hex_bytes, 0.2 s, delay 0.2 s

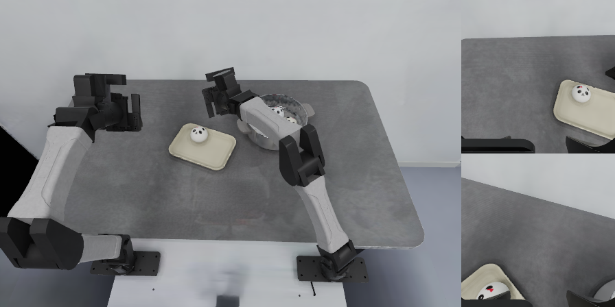R -51 735 710, -32 59 74, 92 2 38, 74. L -316 606 526, 4 65 76, 100 1 -6, 74. Camera 866, -1 82 57, 100 2 0

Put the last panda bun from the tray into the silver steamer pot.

7476DB8267F17C77DD000800800800800800800000
